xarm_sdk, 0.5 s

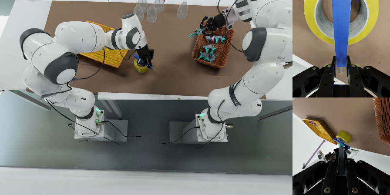R 474 -278 190, -24 86 -46, -68 -49 -55, 13. L 287 15 88, -28 -34 -90, 78 -63 0, 20. Camera -278 19 1054, 33 1 -94, 3 -100 0
right.set_servo_cartesian([473.5, -277.9, 190.4, -129.6, 44.3, -14.0])
right.set_gripper_position(128)
left.set_servo_cartesian([287.4, 15.2, 88.0, -179.8, 26.0, 51.2])
left.set_gripper_position(191)

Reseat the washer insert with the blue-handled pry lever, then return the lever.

right.set_servo_cartesian([505.3, -402.1, 189.0, -143.5, 12.5, 14.8])
right.set_gripper_position(4)
left.set_servo_cartesian([287.7, 17.7, 78.1, -181.1, 25.3, 51.1])
left.set_gripper_position(387)
